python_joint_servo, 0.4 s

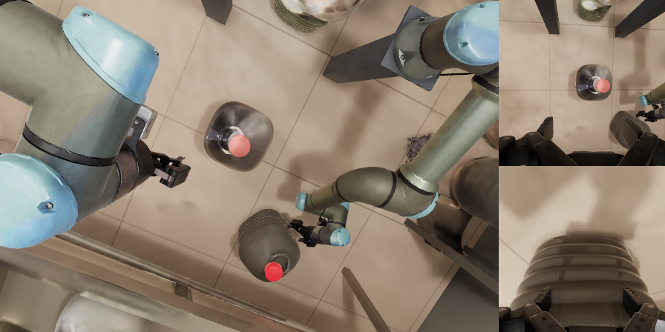R joints -84 26 34 -178 -109 32, -779 -443 175, -49 26 -83, -49 -87 2, 87. L joints 267 -95 101 -96 -84 -3, -461 170 988, 0 -12 -99, 0 -99 12, 87. Camera -314 85 1531, -18 -14 -97, 43 -90 5
right.servo_j([-1.461, 0.446, 0.589, -3.111, -1.897, 0.559])
right.gripper.move(0.087)
left.servo_j([4.652, -1.659, 1.755, -1.670, -1.463, -0.048])
left.gripper.move(0.087)

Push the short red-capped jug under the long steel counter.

right.servo_j([-1.457, 0.555, 0.436, -3.075, -1.902, 0.565])
right.gripper.move(0.088)
